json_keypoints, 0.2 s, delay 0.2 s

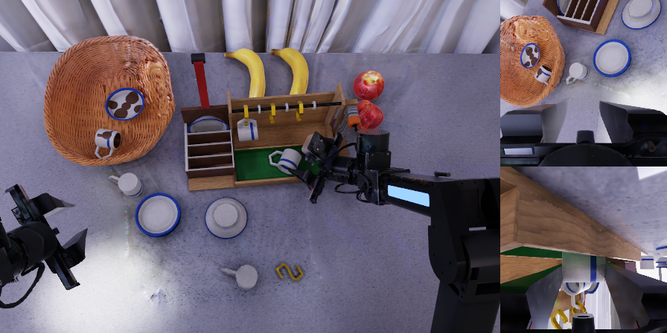R 490 -128 36, 44 74 -51, -86 51 0, 44. L 342 287 202, 53 -20 -82, -81 -40 -43, 43. Camera 156 18 804, 40 -5 -92, -9 -100 1
{"right": {"points": [437.5, -216.2, 98.1, 517.6, -144.1, 36.3, 462.8, -111.4, 36.5]}, "left": {"points": [278.4, 311.1, 300.9, 317.0, 274.5, 188.9, 367.8, 299.5, 215.7]}}

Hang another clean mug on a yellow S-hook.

{"right": {"points": [425.3, -216.2, 116.7, 486.5, -132.8, 55.0, 469.3, -122.6, 55.0]}, "left": {"points": [294.8, 273.1, 291.3, 330.0, 227.6, 181.4, 383.5, 244.0, 209.6]}}
